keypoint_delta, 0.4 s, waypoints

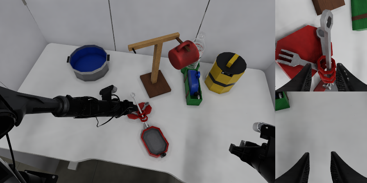R 322 512 134, 20 79 59, 95 0 -32, 25. L -23 632 312, 70 65 29, 70 -71 -9, 31. Camera 716, 0 85 53, 100 0 0

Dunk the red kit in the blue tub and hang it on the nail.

R500500500496501501504501498 L458517541532446436562454450
